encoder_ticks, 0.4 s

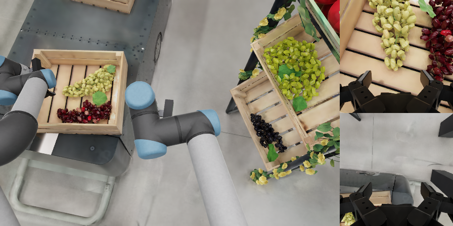R joints -156 -80 97 -109 -94 109, 463 83 839, 5 -4 -100, -100 -9 -4, 85. L joints -152 -41 78 -127 -115 90, 638 614 597, 19 -38 -91, -89 -46 0, 85. Camera 168 -42 1788, 35 7 -93, 20 -98 0
272,1143,3148,812,984,3286,85,313,1581,2941,598,739,3071,85

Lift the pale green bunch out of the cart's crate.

273,1146,3145,811,983,3288,85,313,1581,2941,598,739,3071,85
